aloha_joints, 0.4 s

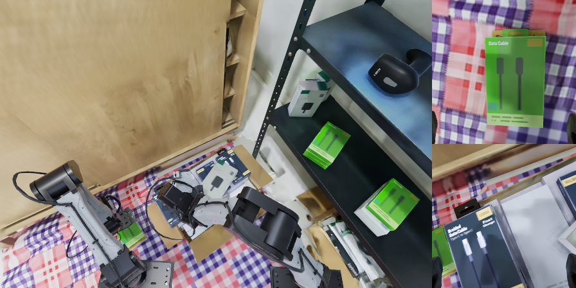R joints 64 127 69 1 21 44, 269 157 354, 54 30 -79, 28 -95 -17, 97. L joints 41 149 29 46 -5 2, 177 424 179, 16 25 -95, 64 -76 -9, 98. Camera -8 31 1226, 49 1 -87, 4 -100 2
[0.720, 2.599, 0.515, 0.804, -0.086, 0.042, 0.99, 1.111, 2.219, 1.201, 0.022, 0.360, 0.774, 0.99]

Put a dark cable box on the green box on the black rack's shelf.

[0.741, 2.566, 0.499, 0.809, -0.059, 0.068, 1.00, 1.217, 2.358, 1.123, 0.432, 0.478, 0.439, 1.00]
